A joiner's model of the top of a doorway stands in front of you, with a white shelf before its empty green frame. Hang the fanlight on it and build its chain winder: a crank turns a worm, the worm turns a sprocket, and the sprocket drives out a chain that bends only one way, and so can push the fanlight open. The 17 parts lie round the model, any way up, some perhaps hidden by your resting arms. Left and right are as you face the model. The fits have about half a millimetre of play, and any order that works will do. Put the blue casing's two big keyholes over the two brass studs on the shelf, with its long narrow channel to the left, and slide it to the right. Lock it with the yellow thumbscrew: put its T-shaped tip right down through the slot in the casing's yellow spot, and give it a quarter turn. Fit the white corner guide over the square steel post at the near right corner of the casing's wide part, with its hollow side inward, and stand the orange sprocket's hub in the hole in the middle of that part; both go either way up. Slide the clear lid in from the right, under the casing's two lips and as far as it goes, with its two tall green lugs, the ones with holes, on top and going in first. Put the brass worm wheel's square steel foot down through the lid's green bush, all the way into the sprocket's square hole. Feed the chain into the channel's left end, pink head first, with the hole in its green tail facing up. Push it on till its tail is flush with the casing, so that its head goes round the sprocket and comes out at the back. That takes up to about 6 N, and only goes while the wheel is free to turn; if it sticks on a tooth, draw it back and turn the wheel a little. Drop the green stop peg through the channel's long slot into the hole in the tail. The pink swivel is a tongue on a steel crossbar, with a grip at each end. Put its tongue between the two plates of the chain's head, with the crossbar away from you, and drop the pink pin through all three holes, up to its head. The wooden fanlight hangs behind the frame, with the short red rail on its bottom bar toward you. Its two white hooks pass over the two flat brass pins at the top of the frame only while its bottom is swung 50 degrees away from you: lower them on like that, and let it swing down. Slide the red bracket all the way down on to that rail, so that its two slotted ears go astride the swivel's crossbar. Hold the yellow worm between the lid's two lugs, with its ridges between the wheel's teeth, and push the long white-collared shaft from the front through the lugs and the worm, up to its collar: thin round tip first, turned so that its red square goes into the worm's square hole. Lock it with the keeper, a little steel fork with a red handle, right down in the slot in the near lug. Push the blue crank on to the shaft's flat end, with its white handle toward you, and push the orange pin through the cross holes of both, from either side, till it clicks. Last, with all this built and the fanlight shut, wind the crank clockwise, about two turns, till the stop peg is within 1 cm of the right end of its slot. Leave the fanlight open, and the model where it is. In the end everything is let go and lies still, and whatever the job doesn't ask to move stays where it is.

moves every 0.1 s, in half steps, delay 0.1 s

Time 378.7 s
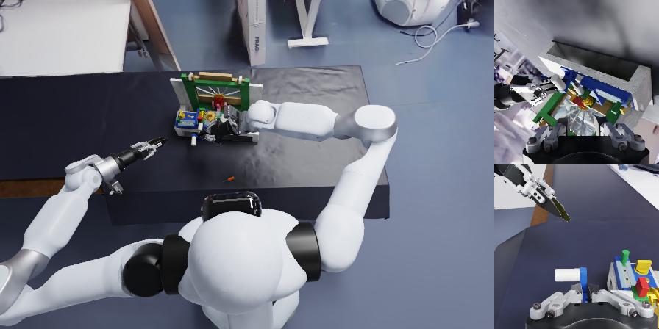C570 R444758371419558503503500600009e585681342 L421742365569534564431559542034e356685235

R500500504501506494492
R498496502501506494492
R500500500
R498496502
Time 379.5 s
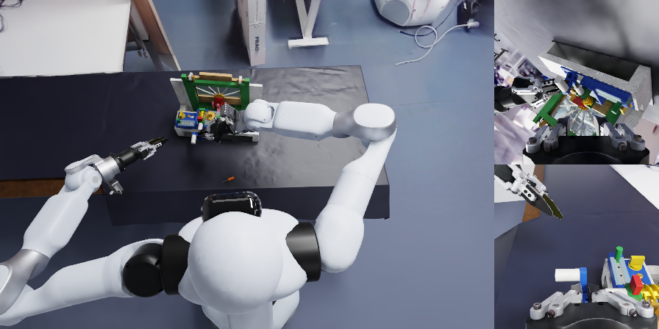C570 R444759373422562506507499600009e584680342 L421742365569534564431559542034e356685235

R499498506
R501498508
R501498508
R501500510
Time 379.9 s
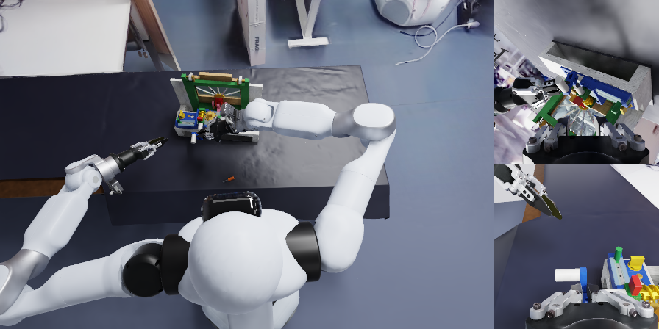C570 R444759374421562506507499600009e584680342 L421742365569534564431559542034e356685235

R501500510
R501500510
R501500508
R502502504
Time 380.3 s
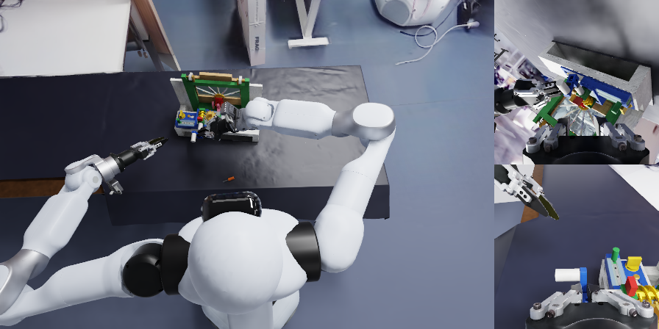C570 R444758375421562506507499600009e583680342 L421742365569534564431559542034e356685235

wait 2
R502500504
R501500508
R501500510
R501502510
